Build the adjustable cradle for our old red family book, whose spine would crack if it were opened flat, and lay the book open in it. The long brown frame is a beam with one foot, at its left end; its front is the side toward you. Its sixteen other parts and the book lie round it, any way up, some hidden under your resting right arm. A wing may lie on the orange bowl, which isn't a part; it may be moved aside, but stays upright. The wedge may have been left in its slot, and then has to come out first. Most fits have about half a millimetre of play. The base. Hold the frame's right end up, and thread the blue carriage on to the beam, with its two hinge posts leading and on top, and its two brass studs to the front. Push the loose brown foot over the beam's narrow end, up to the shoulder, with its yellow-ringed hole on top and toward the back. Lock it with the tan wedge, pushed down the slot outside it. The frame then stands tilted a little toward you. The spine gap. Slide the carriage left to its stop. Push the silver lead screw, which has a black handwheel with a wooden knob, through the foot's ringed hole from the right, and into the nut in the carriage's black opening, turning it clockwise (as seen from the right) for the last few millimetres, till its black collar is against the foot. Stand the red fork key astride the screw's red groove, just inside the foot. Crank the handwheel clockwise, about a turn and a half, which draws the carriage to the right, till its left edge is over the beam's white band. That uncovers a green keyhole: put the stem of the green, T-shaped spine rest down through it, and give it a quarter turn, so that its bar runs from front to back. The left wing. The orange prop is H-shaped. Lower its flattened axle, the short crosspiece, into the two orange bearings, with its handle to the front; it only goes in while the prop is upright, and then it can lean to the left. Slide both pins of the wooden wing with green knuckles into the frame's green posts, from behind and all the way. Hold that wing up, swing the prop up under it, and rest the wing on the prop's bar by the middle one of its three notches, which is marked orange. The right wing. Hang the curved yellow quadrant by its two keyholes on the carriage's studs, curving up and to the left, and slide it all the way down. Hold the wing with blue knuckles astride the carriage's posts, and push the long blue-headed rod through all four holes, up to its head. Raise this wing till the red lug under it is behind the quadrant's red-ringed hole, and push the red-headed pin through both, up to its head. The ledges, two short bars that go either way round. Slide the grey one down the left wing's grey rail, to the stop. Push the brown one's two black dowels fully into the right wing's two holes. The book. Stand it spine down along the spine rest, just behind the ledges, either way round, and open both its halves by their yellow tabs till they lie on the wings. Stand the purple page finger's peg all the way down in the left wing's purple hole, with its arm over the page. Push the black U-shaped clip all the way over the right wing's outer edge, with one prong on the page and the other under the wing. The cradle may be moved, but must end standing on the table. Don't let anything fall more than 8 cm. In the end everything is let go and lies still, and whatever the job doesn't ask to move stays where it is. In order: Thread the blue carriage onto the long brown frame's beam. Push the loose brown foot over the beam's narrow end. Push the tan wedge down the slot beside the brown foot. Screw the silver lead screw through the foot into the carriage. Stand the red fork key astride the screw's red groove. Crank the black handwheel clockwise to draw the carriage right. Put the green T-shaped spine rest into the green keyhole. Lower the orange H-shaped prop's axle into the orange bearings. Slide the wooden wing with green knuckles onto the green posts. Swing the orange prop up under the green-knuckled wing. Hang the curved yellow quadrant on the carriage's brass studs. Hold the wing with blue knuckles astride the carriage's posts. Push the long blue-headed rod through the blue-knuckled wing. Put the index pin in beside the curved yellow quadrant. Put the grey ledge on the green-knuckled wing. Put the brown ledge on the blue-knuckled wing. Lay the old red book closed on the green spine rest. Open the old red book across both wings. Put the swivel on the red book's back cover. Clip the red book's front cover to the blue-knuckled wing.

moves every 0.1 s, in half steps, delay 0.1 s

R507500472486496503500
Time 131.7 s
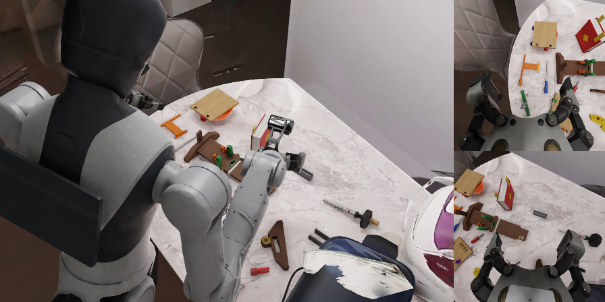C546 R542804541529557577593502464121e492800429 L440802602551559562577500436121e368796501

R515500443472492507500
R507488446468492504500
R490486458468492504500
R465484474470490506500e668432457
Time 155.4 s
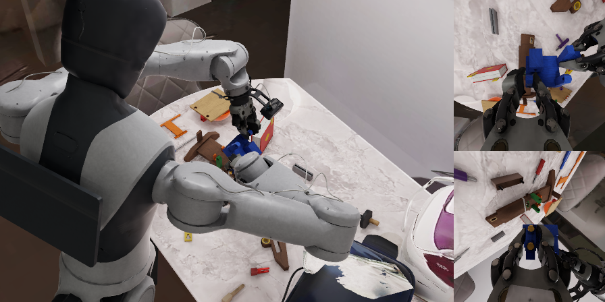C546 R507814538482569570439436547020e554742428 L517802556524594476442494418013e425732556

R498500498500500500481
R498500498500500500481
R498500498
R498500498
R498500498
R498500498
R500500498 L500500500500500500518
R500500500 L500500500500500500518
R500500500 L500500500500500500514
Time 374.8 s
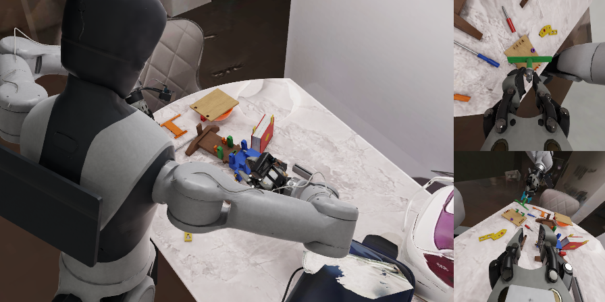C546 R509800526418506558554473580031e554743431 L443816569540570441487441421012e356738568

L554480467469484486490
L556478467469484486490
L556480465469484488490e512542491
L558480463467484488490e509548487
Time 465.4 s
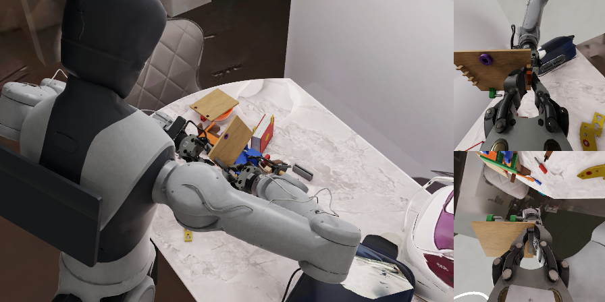C546 R501800524445540573444547432011e550734411 L493791521569482430443546432009e377767559

L500500500500500500515
hold
hold
hold
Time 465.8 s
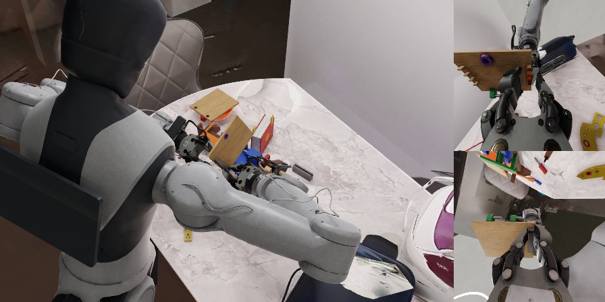C546 R501800524445540573444547432011e550734411 L493791521569482430444546432025e377767559

L483506519500500500508
L468510538498500500508
R491496528490502495490 L466524548495494510505
R485492557479506489490 L472528542489490519500
R477480559485502489490 L476524531487492517500
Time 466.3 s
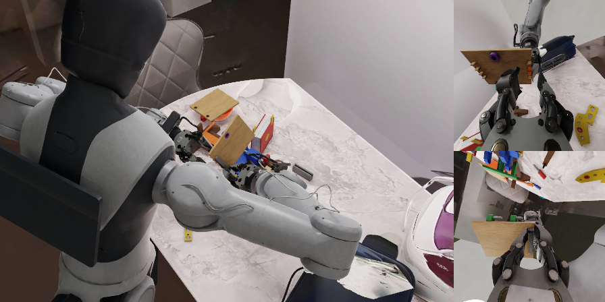C546 R501802527449547572442543431011e551733415 L488793528572482433444542428033e373766560

R477488561485502489490 L481524525485492517500
R479502567479504487490 L483526525483488521500
R479500561483502489490 L485522521487490519500
R479504561483502489490 L485520519487490517500
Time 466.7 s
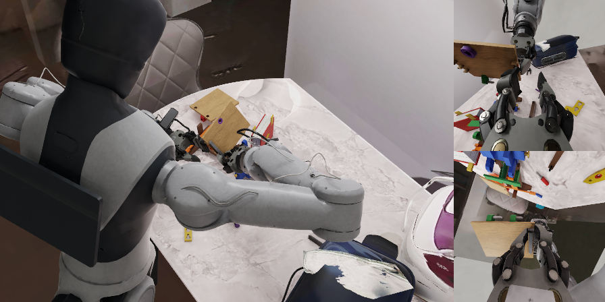C546 R497802539456560566442537427011e555727433 L484797534579485440445526421033e367766559

R481514567479504487490 L485520523485488519500
R481512563483502487490e491494597 L483522521485490519500
R479516563481504487490e485502593 L485520523485490517500
R479520565477506489490 L485522523485490519500
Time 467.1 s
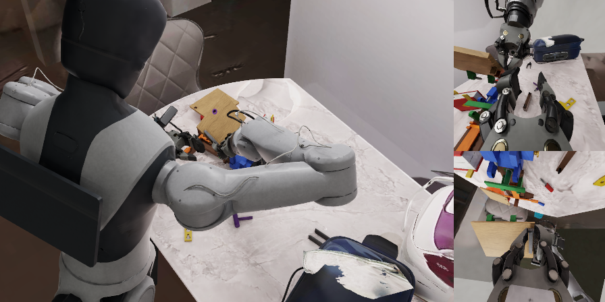C546 R495805551464573558442531425011e554724453 L481801539585489449449510414033e362765558

R477516563482504491490 L485520521487490519500
R479520563483504489490 L485518521487490517500e473500489
R481528563481504489490 L483520521485490519500e473502489
R479528563481504489490e458538580 L485522523485490519500
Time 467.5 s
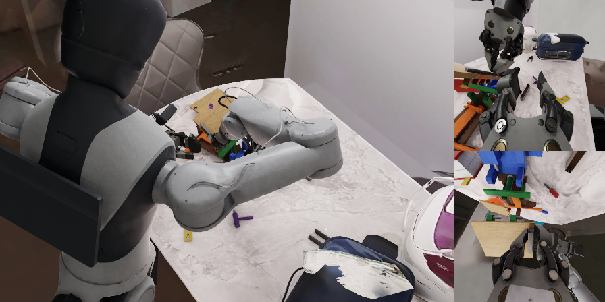C546 R492810563472584547440523424011e548724471 L478806544590496456456494410033e357764557

R481534561481506489490e456554572 L485520523485490519500
R477542557482506493490 L483522525483488519500
R480538547484504495490 L483520521487490517500
R497528522492502496490e477544521 L483524523485490521500
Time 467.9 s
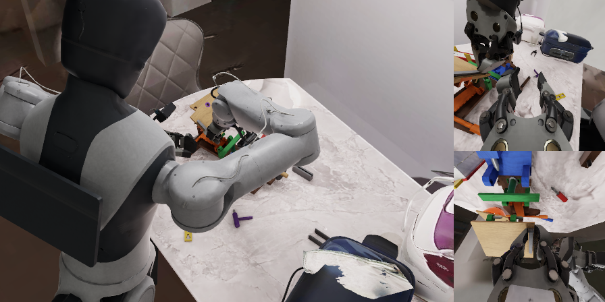C546 R490818574481591535438517423011e540732485 L475810550593504464466478409033e352762556

R514524501e504548492 L479528529479486525500
R512518493 L478530533477484527500
R510506497 L478530533479486527500
R504496502 L478528533479486525500
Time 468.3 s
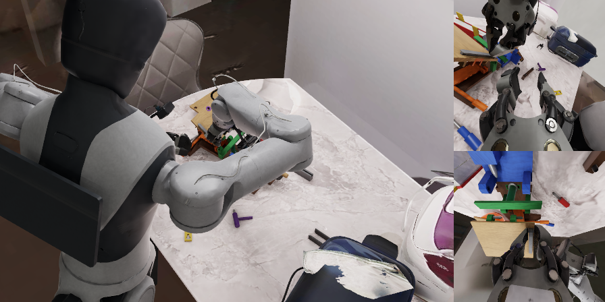C546 R491823575482593533438515423011e538738487 L472816557595517473481459411033e349759556

R504498502e502524492 L478528535479484527500
R502498502e502530492 L478530533479486527500
L478528533479486525500
L478530535479484527500e492496496
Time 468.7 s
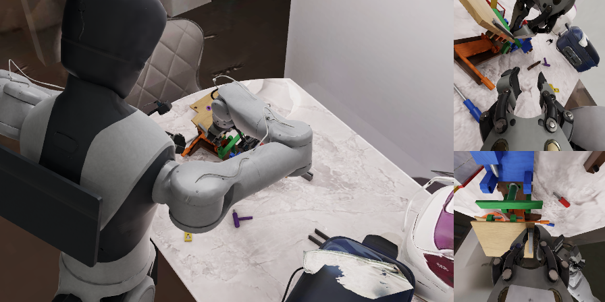C546 R491822575482593533438516423011e538741486 L467822564593532479501444417033e346756557

R504496502 L478530535479484527500e494496498
R504496502 L480526535479484525500
Re500522494 L478528535479484527500
Re500524494 L478528539479484527500
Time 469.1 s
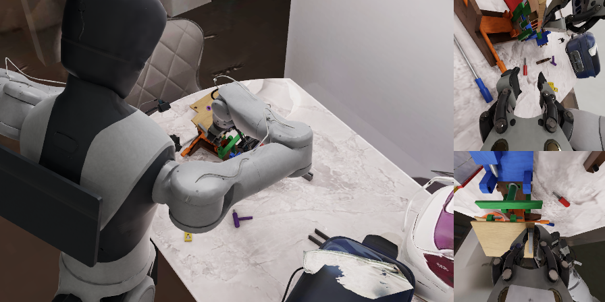C546 R491822575482593533438516423011e538742486 L462829571587547484523433429033e345755557

L480526537479486525500
L489516525489492515500
L495512520493494510500
L493518518489492515500
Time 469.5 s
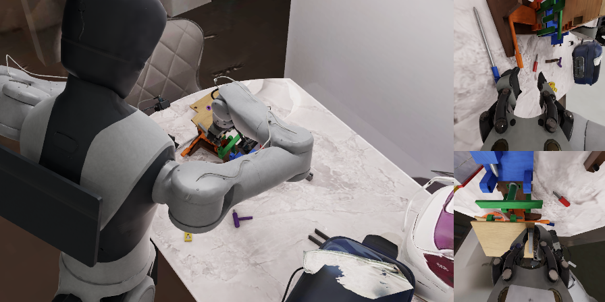C546 R491822575482592533438516423011e538745485 L459834577580558485539430440033e347754558

Re498516496 L493516520489492515500
Re498518496 L499508514494494508500
L506506508
L510508501
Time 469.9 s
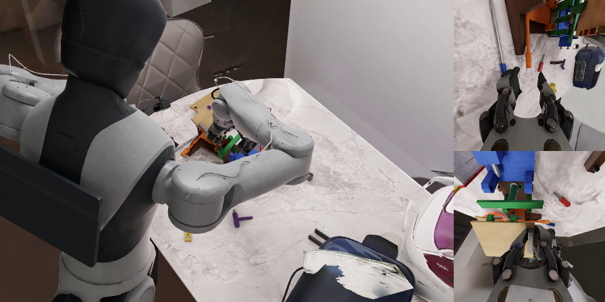C546 R491822575482592534438516423011e538746484 L457837579576563485548430447033e349754559

L510510501
L510512499
L510514497
L508514498498500502500
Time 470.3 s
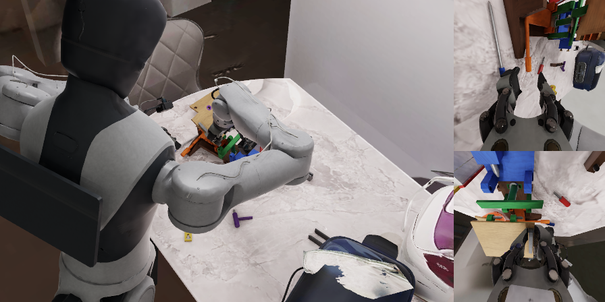C546 R491822575482592534438516423011e538747484 L460838580576563485548430447033e351755559

L502510498
Re498510498 L500506498e500510494
Re498510498 L498504498
hold
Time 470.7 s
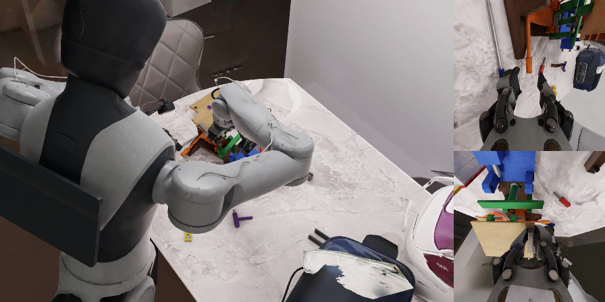C546 R491822575482592534438516423011e538747484 L460839579576564485548430447033e352757559

hold
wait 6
L510510497
L516516495
L518516493
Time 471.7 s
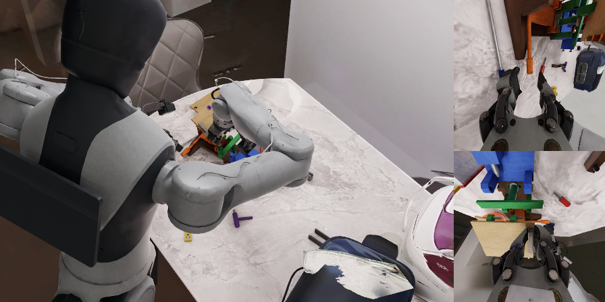C546 R491822575482592534438516423011e538748484 L462840579576564485548430447033e352758559

L510512495
L508510496
L508510498
L510512495
